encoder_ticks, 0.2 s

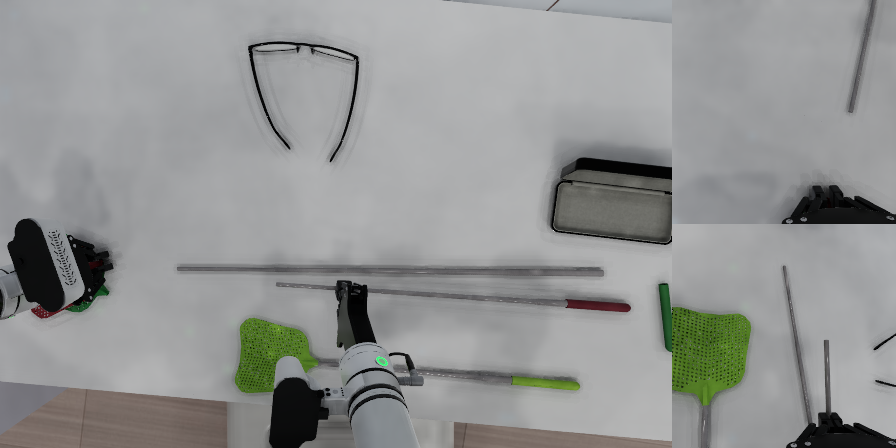R joints 52 113 -147 -93 -160 -77 187, 329 3 70, 43 17 -89, 90 -14 41, 4. L joints -33 -87 113 39 98 64 -95, 355 339 16, 7 -25 -97, -95 -31 1, 11. Camera 454 -5 860, -5 2 -100, 1 -100 -2
2637,3331,370,987,228,1175,4171,4,1672,1062,3331,2488,3168,2779,965,11

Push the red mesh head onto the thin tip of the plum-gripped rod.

2637,3331,370,987,228,1175,4171,0,1677,1075,3331,2516,3169,2790,947,0
